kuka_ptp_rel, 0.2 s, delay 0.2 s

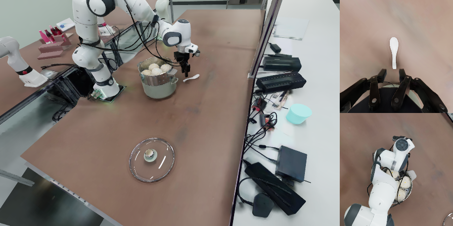R joints 13 25 17 -116 -8 139 -9, 518 299 76, -2 1 -100, 71 -71 -2, 39. Camera 878 -607 745, -34 56 -75, 91 40 -12

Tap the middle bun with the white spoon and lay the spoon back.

PTP_REL {A1 0.14, A2 0.32, A3 -0.12, A4 0.02, A5 -0.10, A6 0.30, A7 0.09}
